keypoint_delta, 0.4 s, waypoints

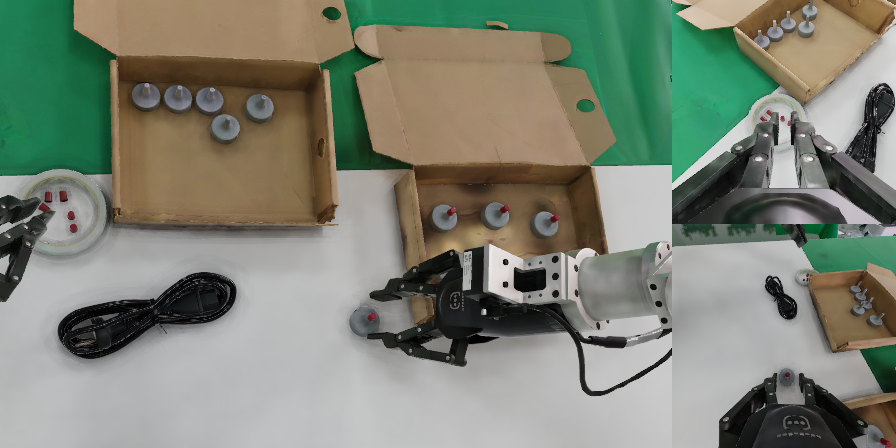R 276 828 178, -50 87 4, 8 0 100, 39. L -91 758 240, 45 71 54, 77 0 -64, 12. Camera 865, 25 92 31, 97 -26 0

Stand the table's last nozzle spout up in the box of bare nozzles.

R490521500499499505498499495 L499500500498499503505499497
